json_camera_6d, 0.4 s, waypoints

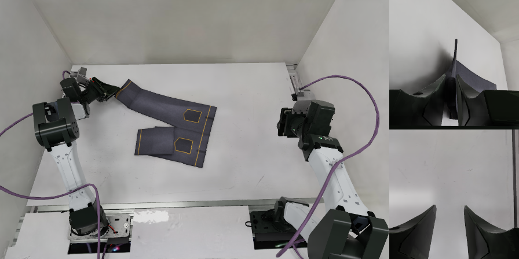R 329 -20 824, -5 -41 91, 100 -3 4, 39. L -361 -188 1029, 52 -61 60, 55 -29 -78, 11. Camera 856, 1 -50 -87
{"right": {"position": [0.329, -0.020, 0.824], "rotation": [-0.014, -0.914, -0.407, 0.999, -0.033, 0.039], "gripper": 0.039}, "left": {"position": [-0.361, -0.188, 1.029], "rotation": [-0.649, -0.737, -0.186, 0.554, -0.291, -0.780], "gripper": 0.011}}

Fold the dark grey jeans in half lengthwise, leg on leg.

{"right": {"position": [0.329, -0.020, 0.824], "rotation": [-0.014, -0.913, -0.408, 0.999, -0.033, 0.039], "gripper": 0.039}, "left": {"position": [-0.369, -0.195, 1.019], "rotation": [-0.626, -0.751, -0.210, 0.586, -0.276, -0.762], "gripper": 0.039}}
